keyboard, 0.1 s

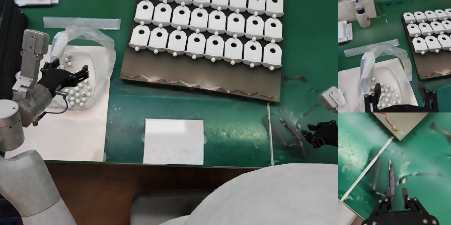R 393 842 218, -32 86 39, 78 0 63, 19. L -251 713 351, 22 59 78, 97 -3 -25, 71. Camera 905, 0 95 31, 100 0 0

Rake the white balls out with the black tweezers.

R> f2 s3 q1 x1
